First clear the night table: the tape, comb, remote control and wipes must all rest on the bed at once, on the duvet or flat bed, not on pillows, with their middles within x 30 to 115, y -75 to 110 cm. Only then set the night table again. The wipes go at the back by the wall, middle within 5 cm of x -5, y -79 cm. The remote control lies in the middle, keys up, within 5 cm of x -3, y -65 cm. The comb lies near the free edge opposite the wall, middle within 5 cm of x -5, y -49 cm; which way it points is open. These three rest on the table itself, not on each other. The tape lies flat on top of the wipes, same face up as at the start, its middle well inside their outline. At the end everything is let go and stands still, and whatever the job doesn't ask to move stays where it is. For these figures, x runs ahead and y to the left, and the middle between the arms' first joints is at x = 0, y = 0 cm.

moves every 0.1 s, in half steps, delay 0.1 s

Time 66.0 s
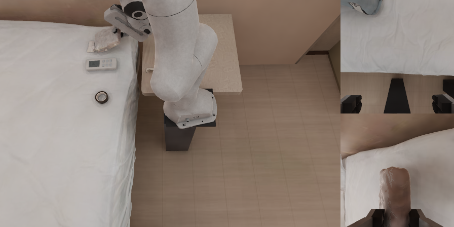C569 R442703423426568498568574500024e484565370 L435648176503600500495500600078e549561179

R504502500
R504502500
R504502500
R504502500
R504502500
R504502500
R504502500
R504502500
R504502500
R496504500500500494540
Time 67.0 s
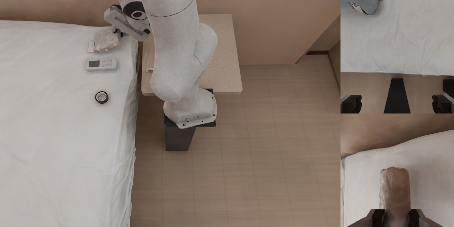C569 R442703423427568498568573501024e484565370 L435648176503600500495500600078e549561179

R486506500500500488540
R480510498500500486540
R470512498498500488523
R474516498496502488509
R482522500496502490500
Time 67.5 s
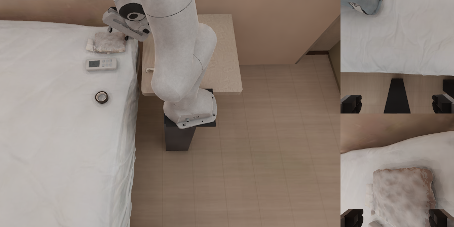C569 R442706423434575499575566503074e482565369 L435648176503600500495500600078e549561179

R488524502496502490500
R492526504496502492500
R504516504496502494500
R514504504496502498500
R520486504496502498500
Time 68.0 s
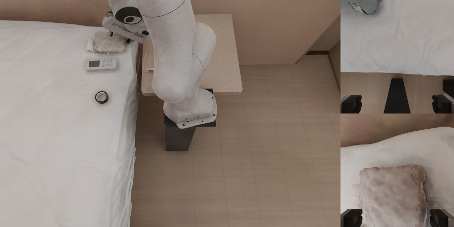C569 R443711423440580499580560504075e478568370 L435648176503600500495500600078e549561179

R524470504496502496500
R524442502496502492500
R520416496494500486500
R526422478500486488500
R534438458506472490500
